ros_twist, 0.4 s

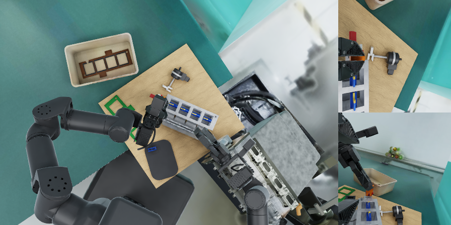R 413 -60 264, 33 92 -23, 17 -30 -94, 100. L 441 116 157, 61 6 -79, 11 -99 1, 10. Camera 356 33 1532, 4 3 -100, 50 -87 0

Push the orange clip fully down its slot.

right_twist: {linear: {x: 0.000, y: 0.000, z: 0.000}, angular: {x: 0.00, y: 0.00, z: 0.00}}
right_gripper: {position: 0.100}
left_twist: {linear: {x: -0.001, y: 0.002, z: -0.003}, angular: {x: 0.00, y: 0.00, z: 0.00}}
left_gripper: {position: 0.000}
